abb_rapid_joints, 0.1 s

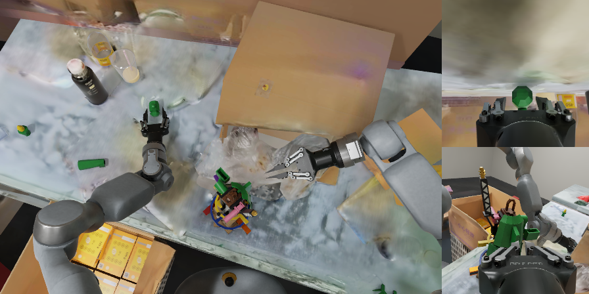R joints -24 32 -20 93 39 9 -74, 395 -103 257, -14 91 -40, 94 24 22, 11. L joints 13 -55 76 -65 91 30 40, 717 253 23, 94 8 -32, -9 100 0, 56. Camera 151 36 1158, 34 -1 -94, -4 -100 0
T_ROB_R: MoveAbsJ [-24.4,31.6,-20.4,93.2,39.4,8.9,-74.0], vmax, fine, tool0;
T_ROB_R: g_MoveTo 10.8;
T_ROB_L: MoveAbsJ [13.3,-55.1,75.7,-64.7,90.8,30.1,39.5], vmax, fine, tool0;
T_ROB_L: g_MoveTo 55.6;

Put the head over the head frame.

T_ROB_R: g_MoveTo 11.5;
T_ROB_L: MoveAbsJ [14.6,-55.8,73.2,-62.7,91.3,29.0,38.3], vmax, fine, tool0;
T_ROB_L: g_MoveTo 55.7;
